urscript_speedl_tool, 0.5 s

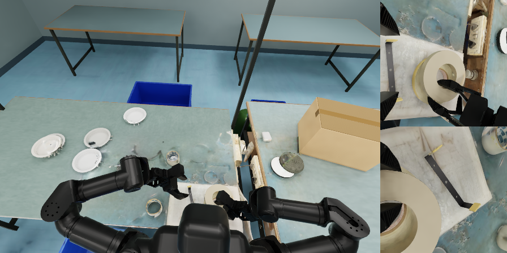R 157 1027 303, -50 82 28, 47 -1 88, 45. L 6 919 369, 67 74 7, 11 -1 -99, 79. Camera 1087, 2 76 65, 100 -3 0

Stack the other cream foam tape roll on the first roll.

speedl(in_tool([-0.027, -0.029, 0.016, 0.01, 0.01, 0.00]), a=5) # right
rq_move(178) # right
speedl(in_tool([0.000, 0.000, 0.000, 0.00, 0.00, 0.00]), a=5) # left
rq_move(39) # left
